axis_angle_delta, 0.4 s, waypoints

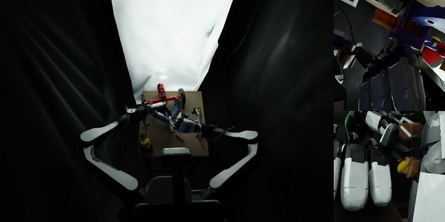R 428 -7 134, 23 73 -64, 27 -68 -68, 34, tips 49 99 62, 50 40 68, 27 74 -2, 39 71 -18, 48 69 -36. L 427 10 119, -34 -94 -5, 88 -30 -37, 14, tips 33 -98 63, 36 -46 71, 25 -74 9, 40 -72 -4, 57 -69 -15. Camera -100 38 1163, 49 -1 -87, 1 -100 1

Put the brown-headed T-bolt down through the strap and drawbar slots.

right position: 0.0 0.3 -0.2; rotation: 0.48 -0.87 0.10 0.1; gripper: 0.0; thumb: 0.0 -1.1 -0.3; index: 0.1 0.8 -0.4; ring: 0.0 0.0 0.0; little: 0.0 0.0 0.0
left position: -0.1 0.0 0.0; rotation: -0.49 0.37 -0.79 0.5; gripper: 0.0; thumb: 0.0 0.0 0.0; index: 0.0 0.0 0.0
